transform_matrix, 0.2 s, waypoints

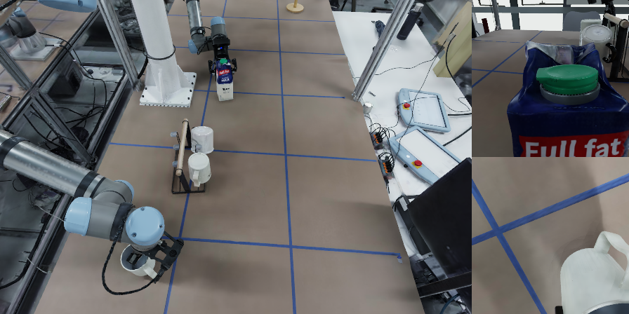R 117 -863 109, -32 10 -94, -38 -92 3, 7. L 295 -28 100, 17 -87 -46, -98 -19 0, 77. Camera 413 -1071 916, -3 57 -82, 100 6 0
right matrix: 0.867 -0.381 -0.323 0.117 -0.367 -0.924 0.104 -0.863 -0.338 0.028 -0.941 0.109; gripper: 0.007
left matrix: 0.087 -0.981 0.171 0.295 -0.453 -0.192 -0.871 -0.028 0.887 -0.002 -0.461 0.100; gripper: 0.077

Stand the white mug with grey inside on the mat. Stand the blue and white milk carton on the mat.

right matrix: 0.867 -0.380 -0.323 0.114 -0.366 -0.924 0.105 -0.864 -0.339 0.027 -0.940 0.140; gripper: 0.000
left matrix: 0.086 -0.982 0.170 0.295 -0.453 -0.191 -0.871 -0.028 0.887 -0.002 -0.461 0.100; gripper: 0.076
